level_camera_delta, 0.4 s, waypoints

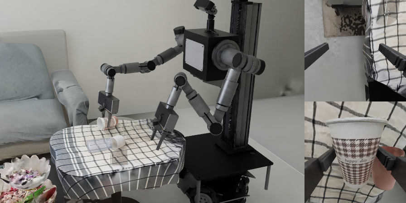R -269 808 1847, -14 99 -1, -60 -8 80, 60. L 14 720 1429, -36 93 -8, -26 -1 97, 92. Camera 880, 0 34 94, 100 0 0

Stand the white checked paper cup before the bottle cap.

R501497499500499499498 L500500500500500500500
